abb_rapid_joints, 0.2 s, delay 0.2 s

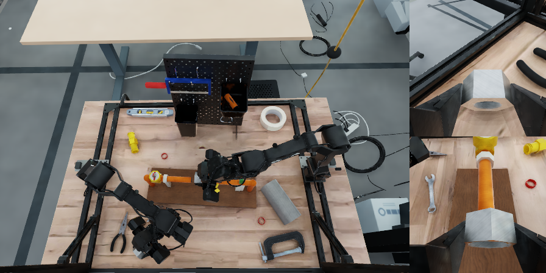R joints 9 101 66 -8 9 9, -47 17 138, 5 74 -67, 100 -6 0, 42. L joints -31 128 81 -61 51 114, -292 241 33, -56 58 -58, 72 69 0, 48. Camera -314 -31 1029, 45 2 -89, 0 -100 -3
T_ROB_R: MoveAbsJ [8.7,100.7,65.9,-7.5,9.2,8.6], vmax, fine, tool0;
T_ROB_R: g_MoveTo 42.0;
T_ROB_L: MoveAbsJ [-30.6,128.3,81.3,-60.8,51.4,113.9], vmax, fine, tool0;
T_ROB_L: g_MoveTo 48.0;

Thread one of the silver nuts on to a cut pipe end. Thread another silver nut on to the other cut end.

T_ROB_R: MoveAbsJ [8.7,101.7,65.1,-5.9,9.1,8.3], vmax, fine, tool0;
T_ROB_R: g_MoveTo 28.5;
T_ROB_L: MoveAbsJ [-30.6,128.6,80.7,-59.5,51.5,113.5], vmax, fine, tool0;
T_ROB_L: g_MoveTo 28.5;
